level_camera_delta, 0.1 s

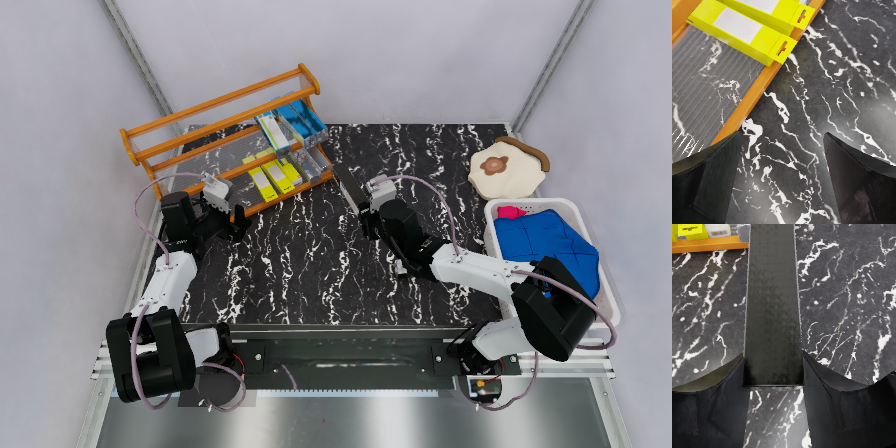R 63 798 495, -41 37 84, 90 1 43, 37. L -269 810 502, 43 44 79, 88 0 -48, 67. Camera 941, -2 86 51, 100 2 0

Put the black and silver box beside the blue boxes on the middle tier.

R438464488499506500490 L500500500500500500501
